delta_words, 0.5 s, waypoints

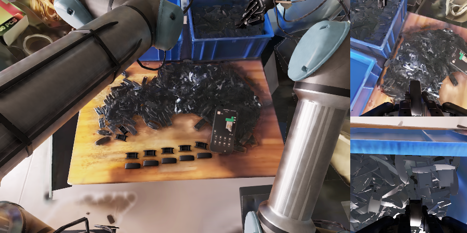R 288 637 761, -53 85 -3, 5 0 -100, 19. L -25 485 499, 31 94 13, 37 0 -93, 19. Camera 753, 2 89 46, 100 -2 0

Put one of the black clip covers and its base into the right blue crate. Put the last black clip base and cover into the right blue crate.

R right 3 down 3 away 1 close 19 L right 97 down 43 away 138 ccw 9 tipleft 1 close 19
